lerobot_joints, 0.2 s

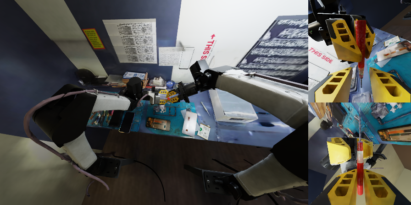R joints 21 111 89 -49 -61 70, 334 -24 188, -17 88 -45, -68 -44 -59, 9. L joints -25 116 58 47 63 50, 361 -16 157, 3 -100 -9, -75 3 -66, 31. Camera 76 5 554, 52 10 -85, 10 -99 -5
{"right_j1.pos": 20.9, "right_j2.pos": 110.8, "right_j3.pos": 89.1, "right_j4.pos": -49.3, "right_j5.pos": -61.0, "right_j6.pos": 69.9, "right_grip.pos": 9, "left_j1.pos": -24.5, "left_j2.pos": 115.5, "left_j3.pos": 58.2, "left_j4.pos": 47.4, "left_j5.pos": 63.4, "left_j6.pos": 50.2, "left_grip.pos": 33}

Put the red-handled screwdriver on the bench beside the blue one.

{"right_j1.pos": 20.1, "right_j2.pos": 110.7, "right_j3.pos": 89.2, "right_j4.pos": -50.1, "right_j5.pos": -61.2, "right_j6.pos": 68.5, "right_grip.pos": 0, "left_j1.pos": -24.0, "left_j2.pos": 115.2, "left_j3.pos": 57.7, "left_j4.pos": 47.4, "left_j5.pos": 63.9, "left_j6.pos": 50.4, "left_grip.pos": 35}
